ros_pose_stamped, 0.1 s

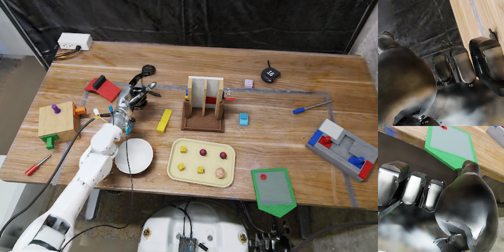R 214 -264 8, 93 -34 -13, 2 -32 95, 52, tips 0 -127 246, -1 -191 247, 13 -139 144, 30 -147 139, 45 -146 122. L 663 179 157, 47 -87 16, 80 34 -49, 95, tips -53 107 239, -57 218 239, -17 145 149, 0 151 138, 18 158 128. Camera 38 19 900, 52 2 -86, 4 -100 0
right_pose: {position: {x: 0.2145, y: -0.2644, z: 0.0081}, orientation: {x: 0.675, y: 0.334, z: 0.454, w: 0.477}}
right_gripper: {position: 0.0520}
right_thumb: {thumb_x: -0.0005, thumb_y: -0.1271, thumb_z: 0.2461}
right_index: {index_x: -0.0006, index_y: -0.1914, index_z: 0.2472}
right_middle: {middle_x: 0.0128, middle_y: -0.1394, middle_z: 0.1438}
right_ring: {ring_x: 0.0296, ring_y: -0.1469, ring_z: 0.1395}
right_little: {little_x: 0.0453, little_y: -0.1460, little_z: 0.1223}
left_pose: {position: {x: 0.6632, y: 0.1791, z: 0.1572}, orientation: {x: 0.178, y: 0.623, z: -0.547, w: 0.530}}
left_gripper: {position: 0.0950}
left_thumb: {thumb_x: -0.0527, thumb_y: 0.1067, thumb_z: 0.2395}
left_index: {index_x: -0.0569, index_y: 0.2176, index_z: 0.2395}
left_middle: {middle_x: -0.0168, middle_y: 0.1451, middle_z: 0.1488}
left_ring: {ring_x: -0.0003, ring_y: 0.1514, ring_z: 0.1376}
left_little: {little_x: 0.0181, little_y: 0.1580, little_z: 0.1277}

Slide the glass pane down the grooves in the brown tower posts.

right_pose: {position: {x: 0.2197, y: -0.2650, z: 0.0016}, orientation: {x: 0.669, y: 0.339, z: 0.452, w: 0.484}}
right_gripper: {position: 0.0510}
